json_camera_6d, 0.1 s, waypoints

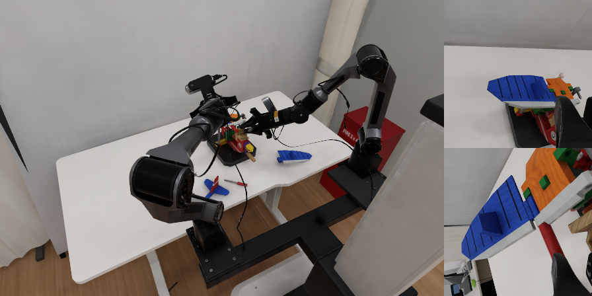R 91 -77 1042, -81 21 55, 53 66 53, 21. L -31 -140 863, -8 -25 96, 93 -36 -2, 17. Camera 840, 0 -73 -68
{"right": {"position": [0.091, -0.077, 1.042], "rotation": [0.249, -0.724, 0.644, 0.531, 0.658, 0.534], "gripper": 0.021}, "left": {"position": [-0.031, -0.140, 0.863], "rotation": [-0.352, -0.898, -0.264, 0.933, -0.360, -0.016], "gripper": 0.017}}

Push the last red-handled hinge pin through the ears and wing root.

{"right": {"position": [0.097, -0.072, 1.010], "rotation": [0.398, -0.450, 0.799, 0.520, 0.828, 0.207], "gripper": 0.019}, "left": {"position": [-0.031, -0.142, 0.861], "rotation": [-0.353, -0.896, -0.269, 0.933, -0.360, -0.025], "gripper": 0.016}}
